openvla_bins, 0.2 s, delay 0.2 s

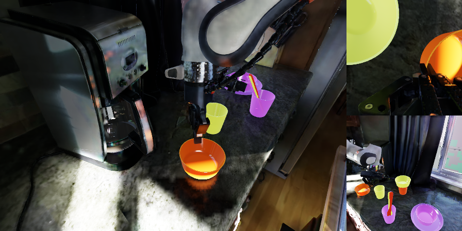R 69 66 533, 2 93 38, 14 37 -92, 5. Camera 422, 2 -80 -61

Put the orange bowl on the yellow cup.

128 119 121 128 128 128 0
